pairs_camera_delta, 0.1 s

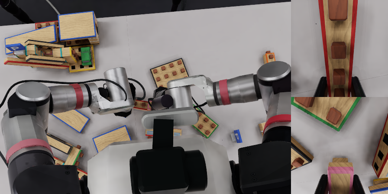R 37 33 1175, -25 10 96, -17 98 -15, 31. L -71 19 1206, 1 15 99, 16 -98 15, 31. Camera 1224, 0 -15 -99

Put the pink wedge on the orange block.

R: position x=-2 y=-2 z=-9 rotation rx=-0.1 ry=-0.3 rz=+0.1 grip=-31 | L: position x=-2 y=-1 z=+1 rotation rx=+0.1 ry=-0.4 rz=-0.1 grip=-31
